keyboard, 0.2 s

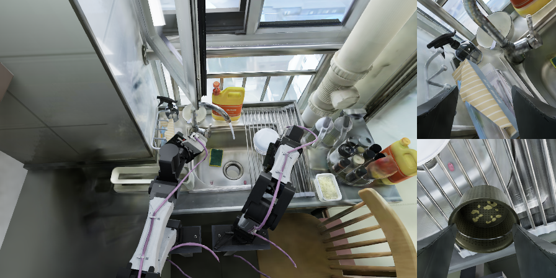R 277 908 372, 12 96 25, 92 -1 -39, 64. L -99 755 428, 26 26 93, 75 55 -36, 59. Camera 982, 0 87 50, 100 0 0

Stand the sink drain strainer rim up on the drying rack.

R> d1 f1 z13
